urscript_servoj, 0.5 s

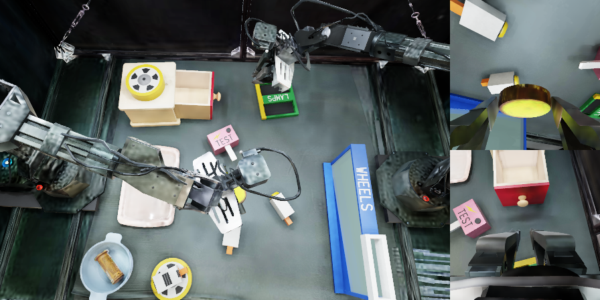R joints -41 11 13 40 38 -60, 252 -29 149, 3 65 -76, 100 -7 -2, 11. L joints -16 7 7 20 57 -50, -65 21 166, 19 -38 -90, 91 42 1, 53. Camera -201 28 784, 36 2 -93, 4 -100 -1
servoj([-0.7070, 0.1861, 0.2239, 0.6939, 0.6652, -1.0532]) # right
rq_move(211) # right
servoj([-0.2738, 0.1285, 0.1276, 0.3512, 1.0002, -0.8684]) # left
rq_move(44) # left

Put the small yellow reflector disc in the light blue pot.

servoj([-0.7010, 0.3341, 0.0721, 0.8176, 0.6851, -1.2231]) # right
rq_move(250) # right
servoj([-0.4095, 0.0239, 0.2447, 0.3352, 1.0063, -0.9017]) # left
rq_move(206) # left
